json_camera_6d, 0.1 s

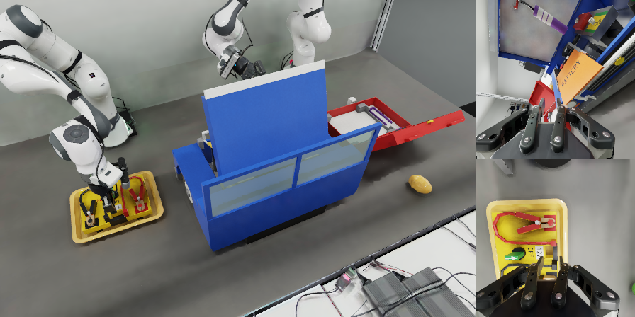R -450 172 1178, 1 70 72, 36 66 -65, 37. L 112 -306 1391, 71 67 -19, -48 67 57, 28. Camera 1077, 0 -70 -71
{"right": {"position": [-0.450, 0.172, 1.178], "rotation": [0.931, -0.267, 0.249, 0.365, 0.664, -0.653], "gripper": 0.037}, "left": {"position": [0.112, -0.306, 1.391], "rotation": [-0.509, 0.311, -0.802, -0.482, 0.669, 0.566], "gripper": 0.028}}

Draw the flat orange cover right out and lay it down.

{"right": {"position": [-0.450, 0.172, 1.178], "rotation": [0.931, -0.267, 0.250, 0.366, 0.663, -0.653], "gripper": 0.037}, "left": {"position": [0.085, -0.278, 1.418], "rotation": [-0.626, 0.421, -0.656, -0.266, 0.676, 0.687], "gripper": 0.028}}
